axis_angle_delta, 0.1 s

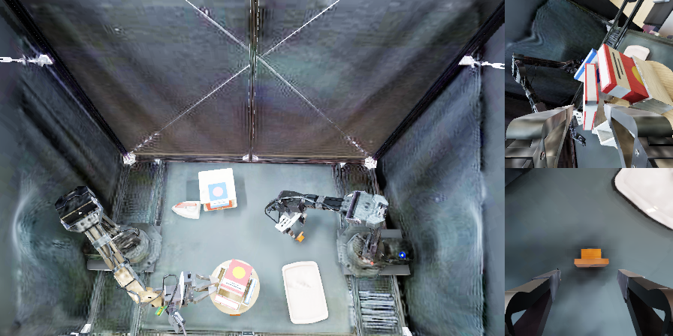R 78 -201 62, -34 -37 -87, -73 69 -1, 55. L -157 111 277, 12 -95 -29, -44 21 -87, 34. Camera -224 9 1256, 44 -1 -90, 1 -100 2

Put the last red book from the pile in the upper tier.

right position: 0.0 0.0 0.0; rotation: 0.10 -0.06 -0.99 0.1; gripper: 5.6
left position: 0.5 -1.3 -0.3; rotation: -0.24 0.26 0.93 0.5; gripper: 3.6
